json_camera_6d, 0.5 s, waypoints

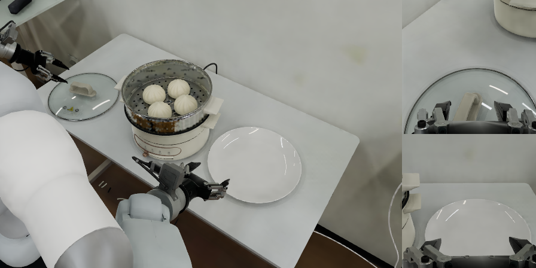R 34 99 892, 50 -21 84, 81 44 -38, 90. L -505 -220 1277, 67 29 68, 9 88 -46, 61. Camera 966, 0 -65 -76
{"right": {"position": [0.034, 0.099, 0.892], "rotation": [0.285, -0.875, -0.392, 0.815, 0.436, -0.381], "gripper": 0.090}, "left": {"position": [-0.505, -0.220, 1.277], "rotation": [0.735, -0.374, -0.566, 0.094, 0.882, -0.462], "gripper": 0.061}}

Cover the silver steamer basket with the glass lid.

{"right": {"position": [0.034, 0.101, 0.892], "rotation": [0.284, -0.876, -0.390, 0.816, 0.435, -0.382], "gripper": 0.090}, "left": {"position": [-0.520, -0.258, 1.321], "rotation": [0.785, -0.044, -0.618, -0.425, 0.688, -0.588], "gripper": 0.060}}
